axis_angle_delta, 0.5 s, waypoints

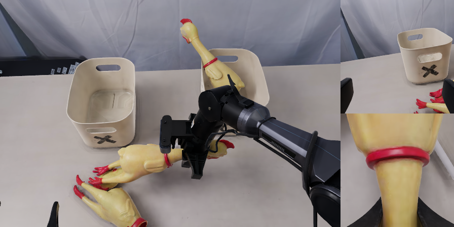R 321 -29 108, 0 24 -97, 100 -7 -1, 21. L 182 290 199, 100 -4 -8, -5 -98 -17, 100. Camera -14 28 727, 61 -3 -79, -5 -100 0

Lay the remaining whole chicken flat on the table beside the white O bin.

right position: -1.7 -13.3 9.5; rotation: 0.49 -0.26 -0.83 27.2; gripper: 0.0
left position: 0.0 0.0 0.0
